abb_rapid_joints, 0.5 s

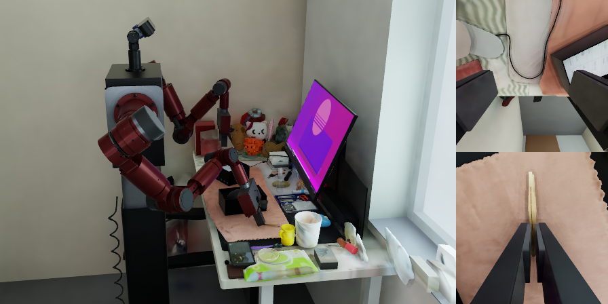R joints 125 -113 42 64 -10 -96 -112, 428 -183 19, 38 -13 -92, -31 -95 1, 5. L joints -114 -89 105 -115 -11 139 -22, 370 439 126, -3 0 -100, 0 -100 0, 78. Camera 79 -1767 882, 13 93 -34, 99 -14 0
T_ROB_R: MoveAbsJ [125.4,-112.7,42.4,64.4,-9.7,-95.5,-112.2], vmax, fine, tool0;
T_ROB_R: g_MoveTo 4.5;
T_ROB_L: MoveAbsJ [-113.5,-89.0,105.0,-115.3,-11.3,139.1,-21.8], vmax, fine, tool0;
T_ROB_L: g_MoveTo 77.7;

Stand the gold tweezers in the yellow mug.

T_ROB_R: MoveAbsJ [128.7,-112.9,54.9,77.2,-4.7,-104.7,-111.1], vmax, fine, tool0;
T_ROB_R: g_MoveTo 0.0;
